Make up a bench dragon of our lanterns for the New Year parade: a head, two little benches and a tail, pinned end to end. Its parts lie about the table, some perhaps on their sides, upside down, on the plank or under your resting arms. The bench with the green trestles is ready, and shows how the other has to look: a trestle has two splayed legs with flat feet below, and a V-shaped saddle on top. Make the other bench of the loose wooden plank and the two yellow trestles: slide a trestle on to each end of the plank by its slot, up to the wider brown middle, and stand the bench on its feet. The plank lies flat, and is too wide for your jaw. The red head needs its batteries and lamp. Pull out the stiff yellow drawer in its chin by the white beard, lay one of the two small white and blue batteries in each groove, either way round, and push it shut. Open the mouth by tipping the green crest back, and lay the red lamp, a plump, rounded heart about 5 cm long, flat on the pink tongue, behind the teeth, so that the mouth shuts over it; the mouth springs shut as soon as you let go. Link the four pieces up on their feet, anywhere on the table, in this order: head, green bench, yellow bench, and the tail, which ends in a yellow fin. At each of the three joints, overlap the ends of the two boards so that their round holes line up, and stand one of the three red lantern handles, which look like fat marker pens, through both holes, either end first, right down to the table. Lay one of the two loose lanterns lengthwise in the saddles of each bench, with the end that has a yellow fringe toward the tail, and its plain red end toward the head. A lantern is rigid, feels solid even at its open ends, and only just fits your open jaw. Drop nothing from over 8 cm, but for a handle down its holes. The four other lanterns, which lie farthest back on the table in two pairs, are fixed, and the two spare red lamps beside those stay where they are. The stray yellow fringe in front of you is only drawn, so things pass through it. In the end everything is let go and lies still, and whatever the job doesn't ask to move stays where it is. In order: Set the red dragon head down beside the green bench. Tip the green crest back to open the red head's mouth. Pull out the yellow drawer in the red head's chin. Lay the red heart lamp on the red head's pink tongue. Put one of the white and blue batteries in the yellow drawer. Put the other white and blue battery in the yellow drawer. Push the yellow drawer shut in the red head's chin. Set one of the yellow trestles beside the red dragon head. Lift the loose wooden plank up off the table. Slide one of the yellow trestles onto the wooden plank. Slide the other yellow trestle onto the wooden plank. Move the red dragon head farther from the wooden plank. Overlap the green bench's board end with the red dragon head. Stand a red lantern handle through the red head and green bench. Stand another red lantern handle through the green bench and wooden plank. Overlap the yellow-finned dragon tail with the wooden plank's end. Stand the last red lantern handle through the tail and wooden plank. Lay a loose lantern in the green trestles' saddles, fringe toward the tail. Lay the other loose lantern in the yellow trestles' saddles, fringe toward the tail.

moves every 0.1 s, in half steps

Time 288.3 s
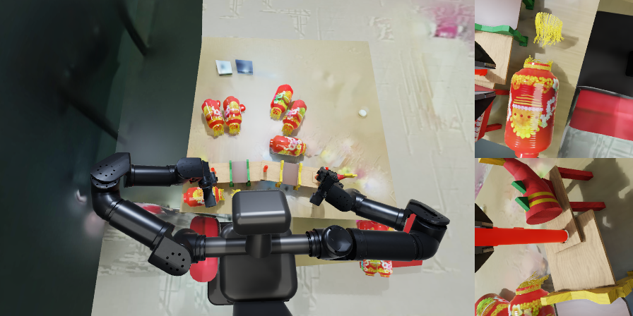C571 R613779329529578555412500547019e647689248 L467774309500600500402500478025e398673285

R507486517496500503490
R507486517498500502490
R504488515
R504490515500500500490
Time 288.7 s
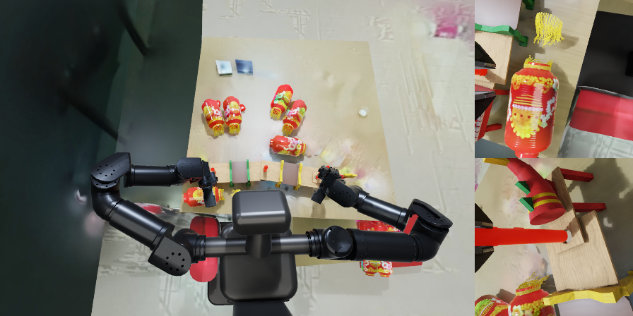C571 R614778330528580552412500547019e647688248 L467774309500600500402500478025e398673285

R504492514498500502490
R504488515498500502490
R504490514
R504490515500500502490
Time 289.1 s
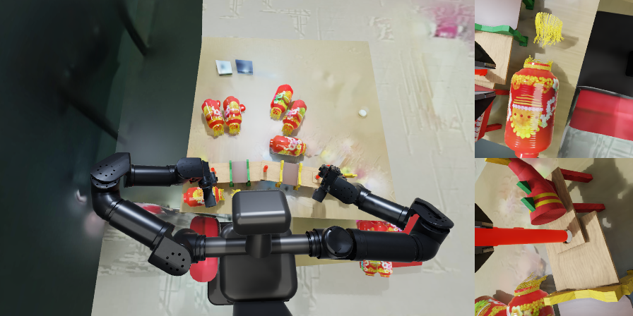C571 R614778331527583549412500547019e647688248 L467774309500600500402500478025e398673285

R504492514498500502490
R506490515498500502490
R504490514
R504490515498500502490
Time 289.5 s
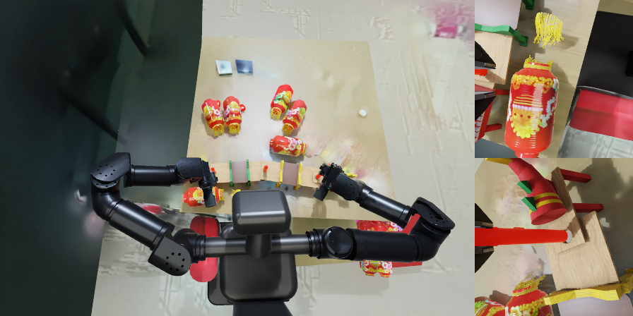C571 R615777332525585546412500547019e647688248 L467774309500600500402500478025e398673285

R504492514
R505488517500500500490
R502490514498500502490
R502490512
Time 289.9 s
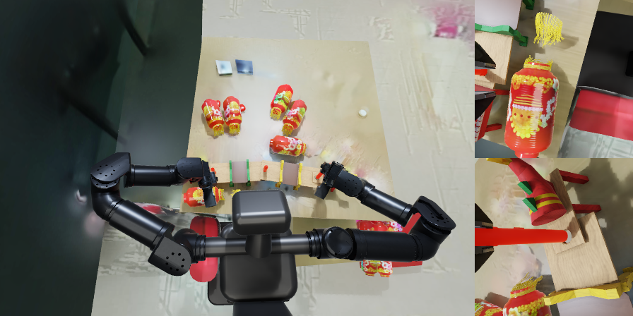C571 R616777333524587544412500548019e647687249 L467774309500600500402500478025e398673285

R502492510
R501494508
R501494508
R501494508
R501494506
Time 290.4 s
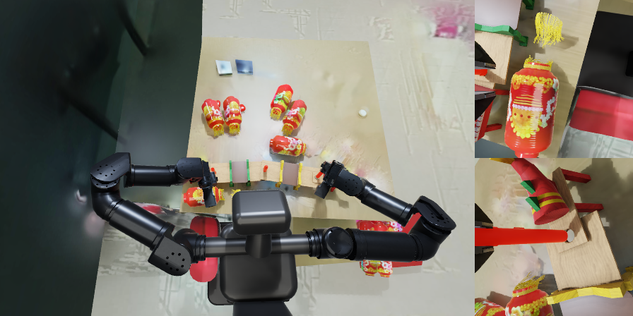C571 R616776334524586544412499548019e647687249 L467774309500600500402500478025e398673285

R501496504
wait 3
R500502500
R500504498
R499506496
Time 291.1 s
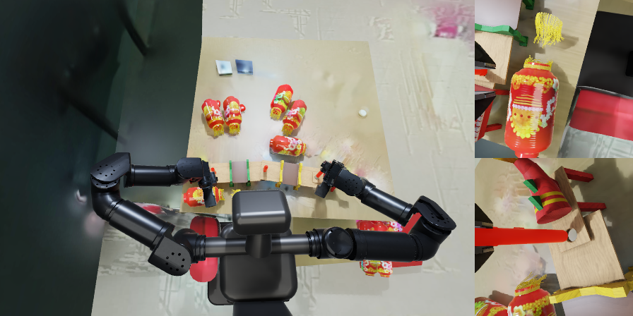C571 R616776334524586545412499548019e647687249 L467774309500600500402500478025e398673285

R499508494
R497508492
R497508492
R497508492
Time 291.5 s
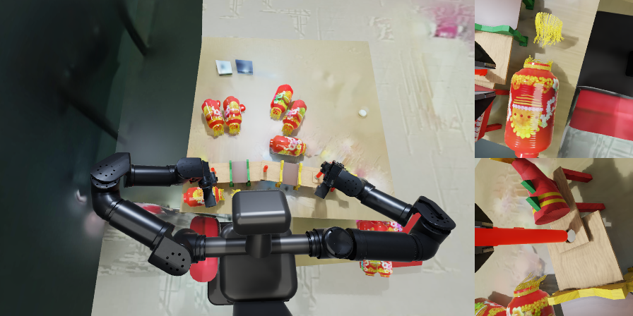C571 R616777334524586545412499548019e647687249 L467774309500600500402500478025e398673285

R497508494
R497508496
R497508496
R499510496
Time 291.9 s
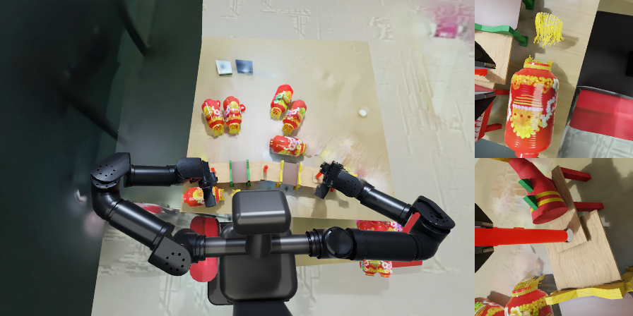C571 R616778333524586545412499548019e647688249 L467774309500600500402500478025e398673285

R499510496
R499508496
R498508498
R498508500
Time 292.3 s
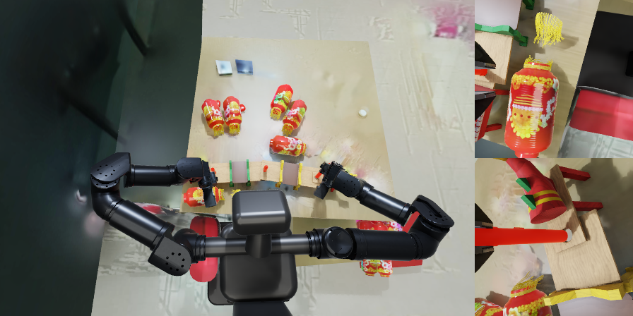C571 R615779334524586545412499548019e647688250 L467774309500600500402500478025e398673285

R498508498
R502508498
R503508495
R507508495
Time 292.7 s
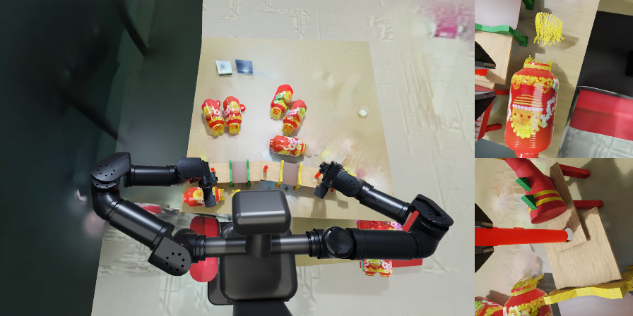C571 R615779334523586546412499547019e647688251 L467774309500600500402500478025e398673285

R507508495
R503508493500500498490
R501510494501500496490
R499510492
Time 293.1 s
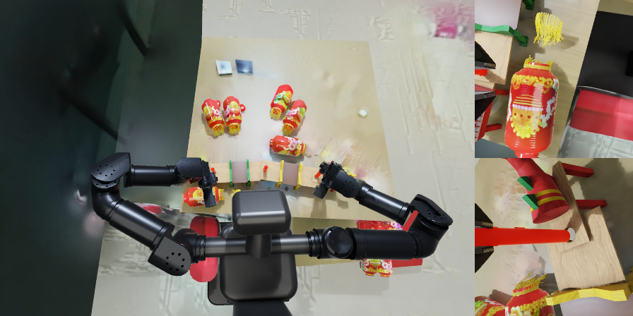C571 R615779335524585548412499547019e647688251 L467774309500600500402500478025e398673285

R498510490
R502510488500502498490
R504510485
R504510485
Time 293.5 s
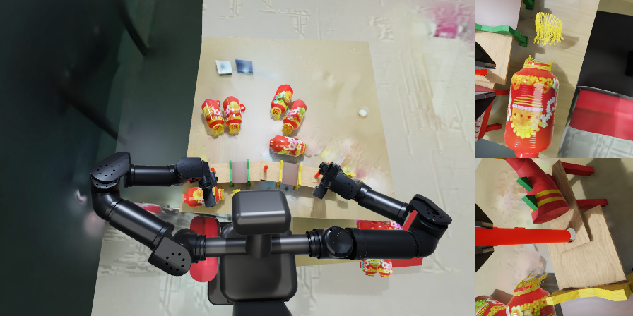C571 R615779335525584549412499547019e647688251 L467774309500600500402500478025e398673285

R502510486
R500512486
R498512486
R498512486
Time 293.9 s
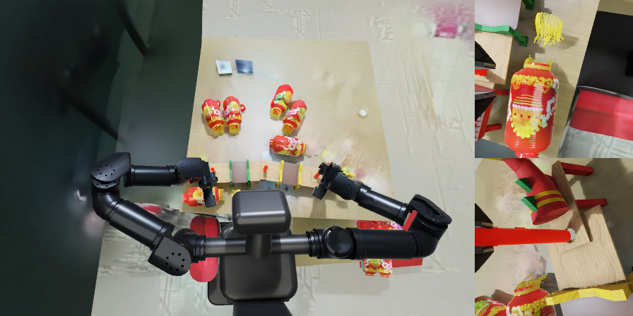C571 R615779334525583549412499548019e647688251 L467774309500600500402500478025e398673285

R498514486
R498516488
R498514488
R502514488
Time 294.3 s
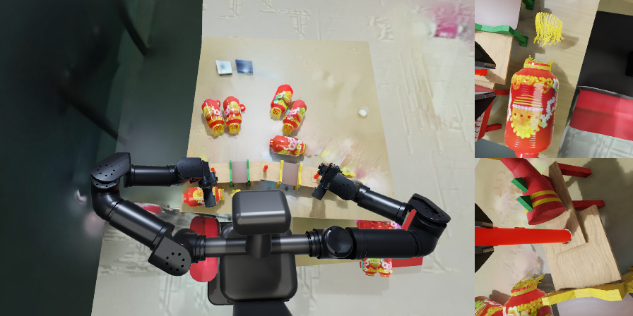C571 R615781334525584548412499548019e647688252 L467774309500600500402500478025e398673285

R505510491
R505508495
R503506495
R501506494502500498490
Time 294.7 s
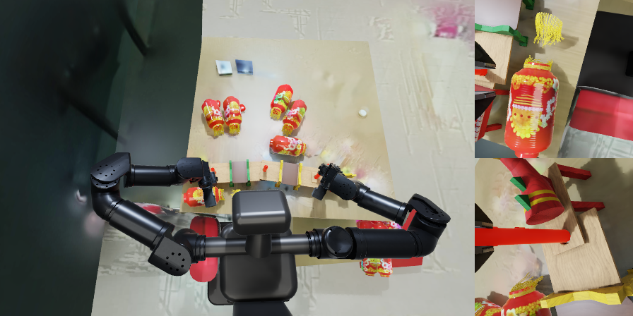C571 R615781333525584548412499548019e647688252 L467774309500600500402500478025e398673285

R497506494
R495508493
R496504499
R497504496504500499490
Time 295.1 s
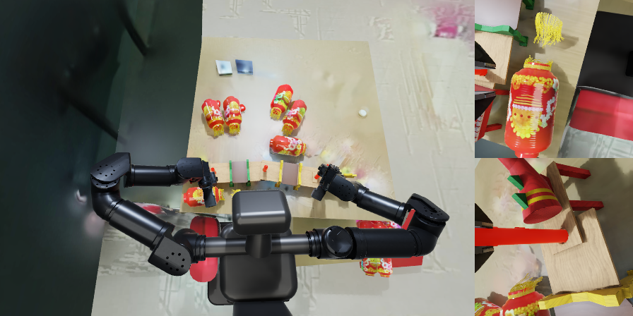C571 R615782333526583548412500548019e647689252 L467774309500600500402500478025e398673285

R499504494
R498504490504500497490
R501502492
R498504490502500498490
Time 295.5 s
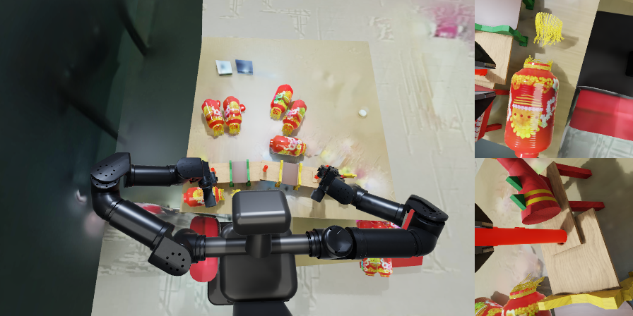C571 R615782332527581551412500547019e647689252 L467774309500600500402500478025e398673285

R499502494504500497490
R497502492
R497504492504500497490
R495504493
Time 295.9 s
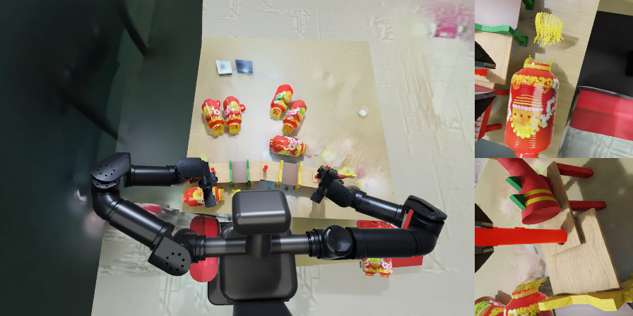C571 R615782331529580553412500548019e647689252 L467774309500600500402500478025e398673285

R494504491504500497490
R495502493
R495504493504500499490
R495502495
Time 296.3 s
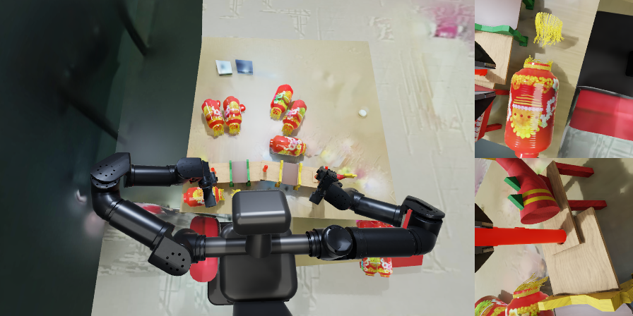C571 R614783331530578556412499548019e647690252 L467774309500600500402500478025e398673285

R495504493502500498490
R495502495504500497490
R493504493504498497490
R494504491504500497490
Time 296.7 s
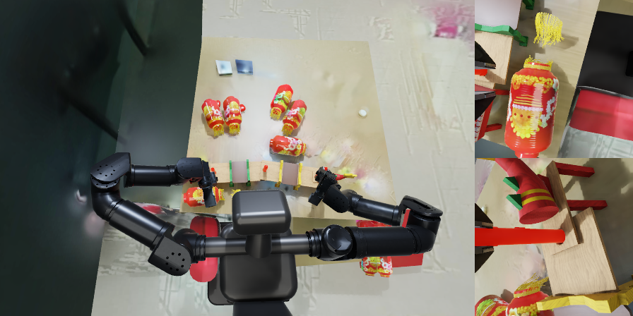C571 R614783330531576558412500548019e647690253 L467774309500600500402500478025e398673285

R494504491
R494506491504500499490
R497504492
R496506490502500498490
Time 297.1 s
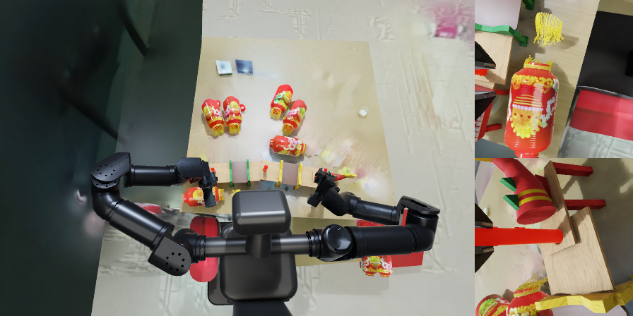C571 R613783329532574559412500548019e647691254 L467774309500600500402500478025e398673285

R497502496
R497502496
hold
hold
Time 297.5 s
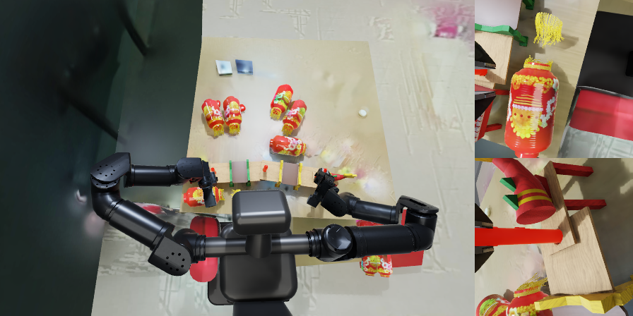C571 R613784329532573560412500548019e647691255 L467774309500600500402500478025e398673285

R497508494506500497490
R494514489510500496490
R494528487
R496534490500498498490
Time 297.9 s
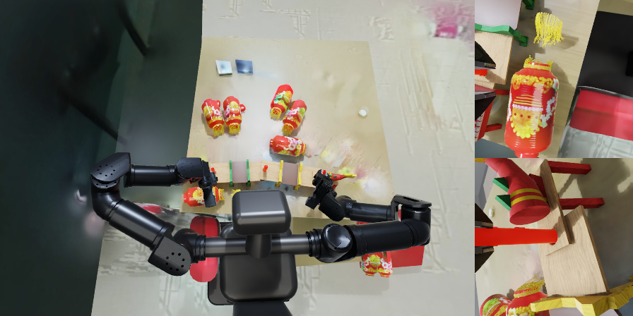C571 R612786327534570563412499548019e646693258 L467774309500600500402500478025e398673285

R497524496
R497524496
R498528498
R498526498
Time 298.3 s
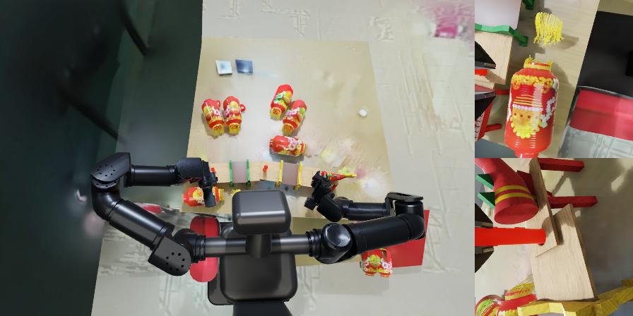C571 R612791327534570563412500548019e645695262 L467774309500600500402500478025e398673285

R498514498500500500516
R500504500500500500516
R500502500500500500513
hold
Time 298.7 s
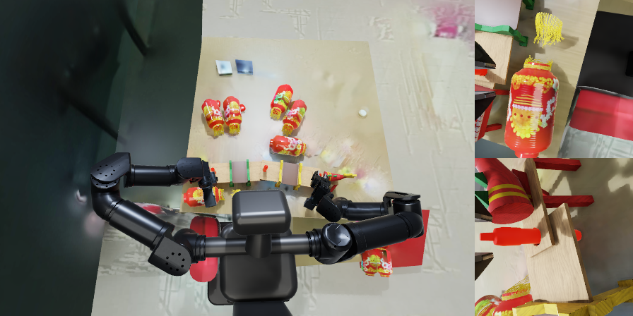C571 R612793327534570563412500548033e644696263 L467774309500600500402500478025e398673285

hold
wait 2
R492484485
R483468472
R482456464
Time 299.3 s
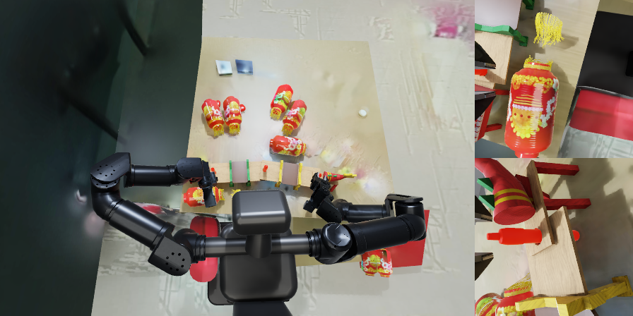C571 R610789323534570563412500547033e645695259 L467774309500600500402500478025e398673285

R483450468
R491434483
R497418496
R503440508
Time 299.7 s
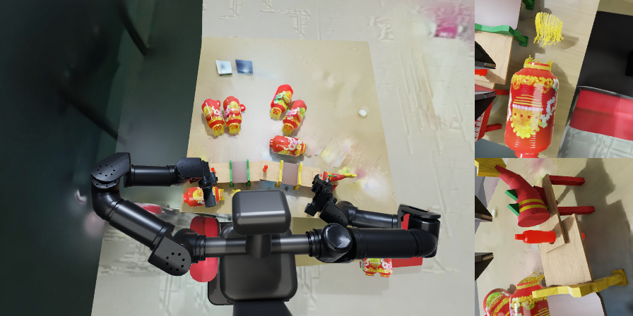C571 R608778319533571562412501547033e647690249 L467774309500600500402500478025e398673285

R503474508
R503496504
hold
R500496502
R500496502
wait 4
L504502499498498498500e503500504
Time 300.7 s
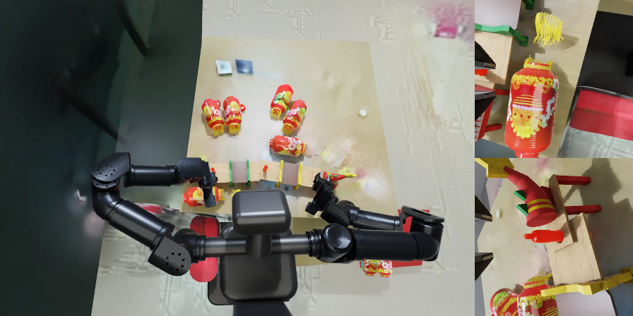C571 R608775320534570563412500547033e647689246 L467774309501600500402501478025e398673286

L516504499497490492500e503504504
L531508501494478485500e503510504
L541512502491466479500e501516506
L542516509490456477500e501520506
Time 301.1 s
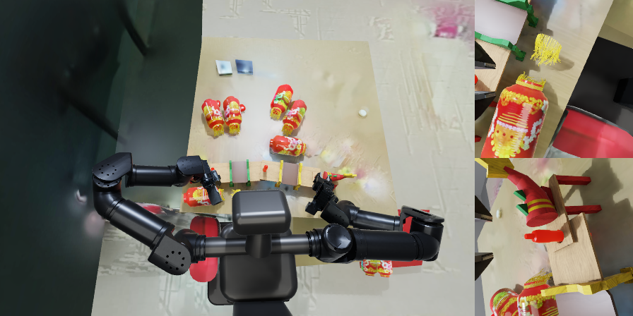C571 R608775320534570563412500547033e647689246 L474775310514599496410511459025e398675286

L541520514490448475500e501524504
L532526521488440478500e501528504
L516532524489434483500e501530504
L498540525490432489500e500532502
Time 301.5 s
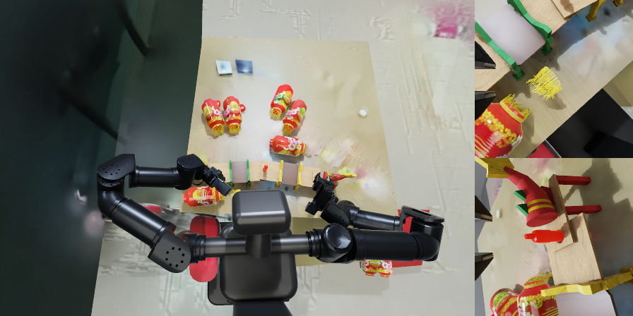C571 R608775320534570563412500548033e647689246 L480780314529596498435518426025e398680287

L480548517489434498500e500534502
L459556509491436506500e500534500
L446558494490442512500e500532498
L434558478489448518500e500530498
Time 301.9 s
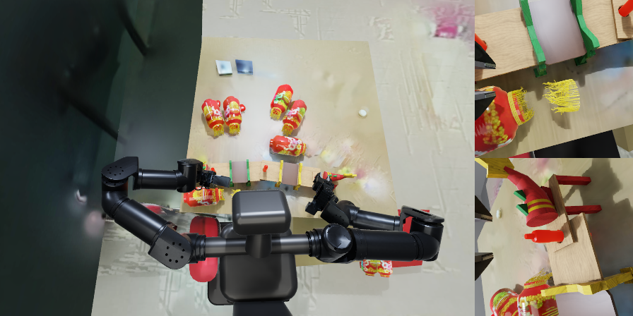C571 R608775320534570563412500548033e647689246 L472790316526597505477511403025e398686287

L428552467489454522500e499528496
L428544457490464524500e499526496
L436534454489472522500e499522496
L446524456489480518500e499518496
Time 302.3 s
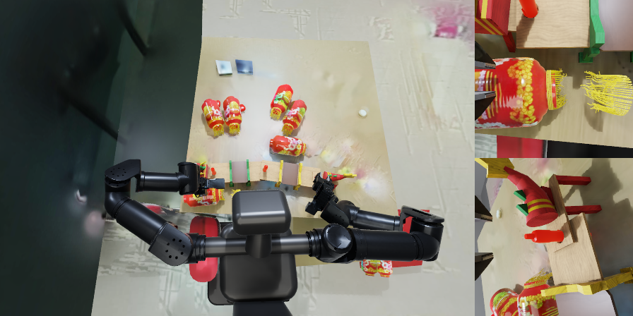C571 R608775320534570563412500548033e647689246 L457799308508600503504503400025e398691287

L458516466492486515500e499514496
L476510479495492509500e500508498
L492504491e500504500
hold
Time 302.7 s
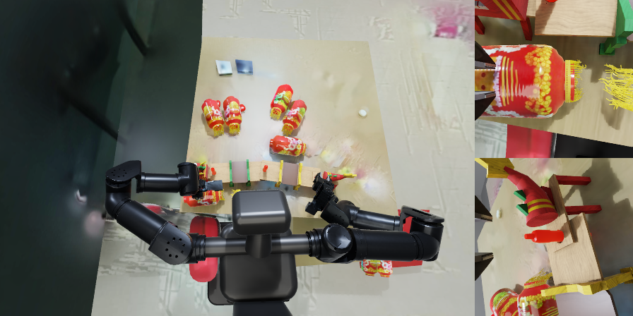C571 R608775320534570563412500548033e647689246 L452802303501600499510499401025e398693286

hold
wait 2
L498508500500500502523
L500514500500500502523
L502516498500502500538
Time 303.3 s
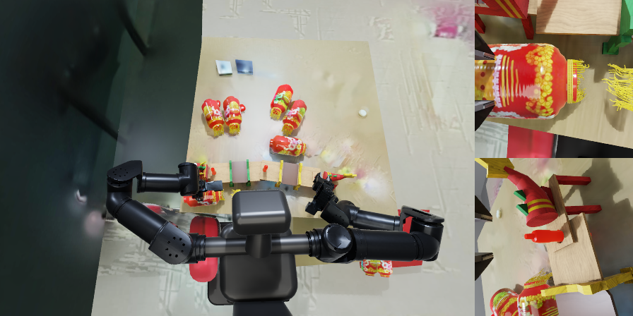C571 R608775320534570563412500548033e647689246 L452803303500600500510500401049e399694287

L502516498500502500526
L502518498500502500538
L502518498500502500526
L502526498500504500529
